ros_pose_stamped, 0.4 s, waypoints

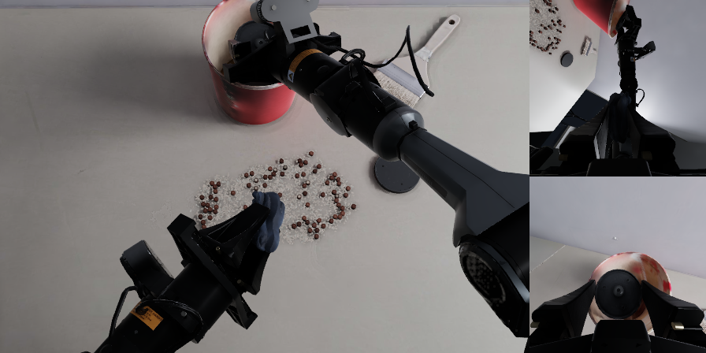R 490 2 190, 73 44 -52, 42 -89 -16, 74. L 188 1 285, 78 -62 -9, 36 33 87, 25. Camera -2 -8 850, 40 1 -92, 0 -100 -1
right_pose: {position: {x: 0.4897, y: 0.0024, z: 0.1901}, orientation: {x: -0.859, y: -0.152, z: -0.456, w: 0.176}}
right_gripper: {position: 0.0737}
left_pose: {position: {x: 0.1879, y: 0.0008, z: 0.2854}, orientation: {x: 0.563, y: 0.476, z: 0.132, w: 0.662}}
left_gripper: {position: 0.0252}

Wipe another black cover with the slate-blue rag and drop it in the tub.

right_pose: {position: {x: 0.5056, y: 0.0018, z: 0.1919}, orientation: {x: -0.855, y: -0.211, z: -0.453, w: 0.136}}
right_gripper: {position: 0.0321}
left_pose: {position: {x: 0.1947, y: 0.0124, z: 0.2720}, orientation: {x: 0.566, y: 0.493, z: 0.146, w: 0.645}}
left_gripper: {position: 0.0000}
